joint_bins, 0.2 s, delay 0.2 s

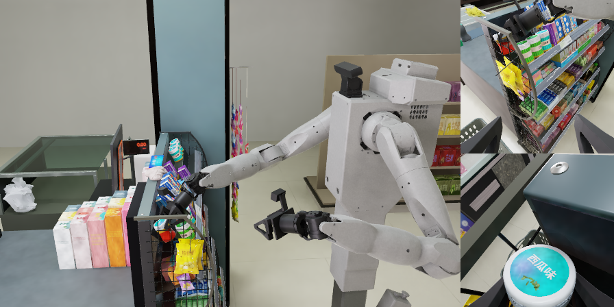R joints -59 -3 57 51 -67 -31 -7, 848 184 87, 64 58 -51, 51 -81 -29, 51. L joints -10 48 25 -109 33 32 63, 519 403 200, 58 -74 -34, -79 -62 1, 65. Torso joints -63. Base. Camera 764 1515 846, -12 -93 -34, -99 12 0

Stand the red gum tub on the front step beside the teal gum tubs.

129 125 129 135 130 130 128 114 128 128 128 128 128 128 128 187 128 128 128 128
